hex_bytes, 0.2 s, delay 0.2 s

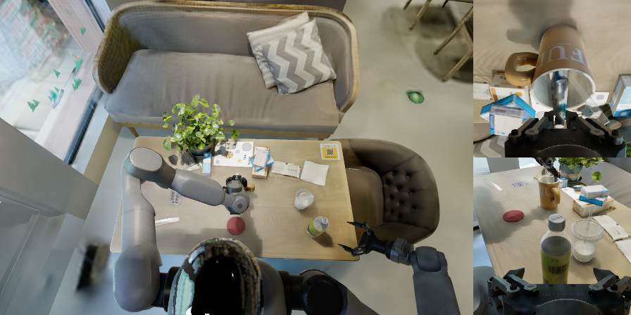R 415 1112 196, -69 58 43, 53 -1 85, 99. L -16 1154 467, 3 78 63, -100 1 4, 17. Camera 1296, -2 90 44, 100 2 0

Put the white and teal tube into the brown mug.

8008008008008008000497B67FA7AF8088047FEB70
